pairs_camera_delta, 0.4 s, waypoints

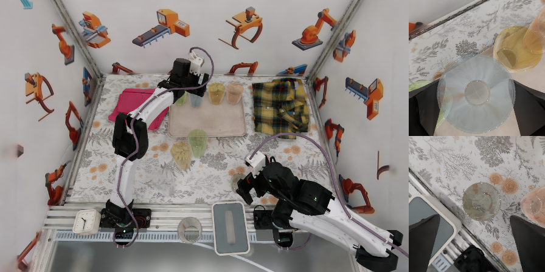R 155 165 812, -58 -13 81, 70 -59 40, 95. L -36 -238 1041, 42 -39 82, 87 43 -24, 84. Camera 946, 0 -48 -88

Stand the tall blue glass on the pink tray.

R: position x=+11 y=+13 z=+18 rotation rx=+0.6 ry=+2.7 rz=+3.2 grip=+1 | L: position x=-2 y=-28 z=-6 rotation rx=+3.7 ry=-0.8 rz=-3.8 grip=-41
